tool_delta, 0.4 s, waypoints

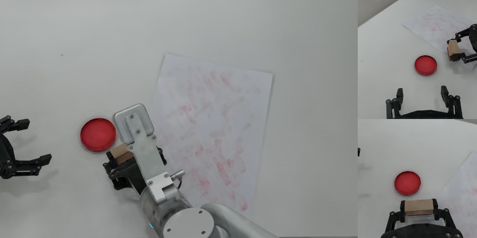R -84 672 276, -42 57 71, 86 0 50, 45. L -236 650 285, 68 54 49, 58 0 -81, 69. Camera 722, 0 89 45, 100 0 0

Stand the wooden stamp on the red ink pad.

R528476565499501500455 L499500500500500500502
